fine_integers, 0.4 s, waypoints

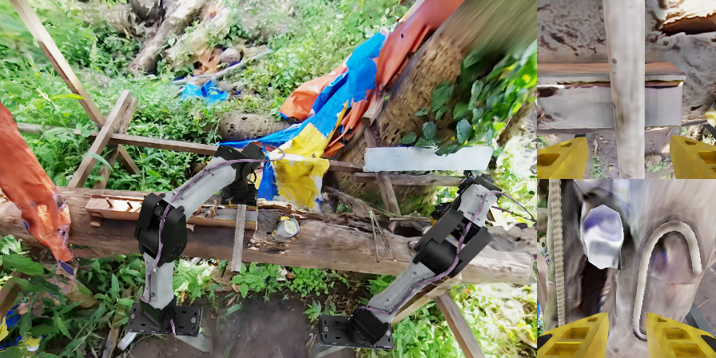R 309 -562 80, 0 -3 -100, -98 -20 1, 25. L 334 86 128, 6 0 -100, 1 -100 0, 53. Camera -135 -11 971, 56 1 -83, 6 -100 2
30903,-56205,8036,24153,-19747,202,2508,33366,8632,12839,31356,87,910,5252

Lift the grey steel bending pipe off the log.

30661,-57621,7123,22851,-21113,-528,2397,33047,8484,12731,31423,322,537,5154
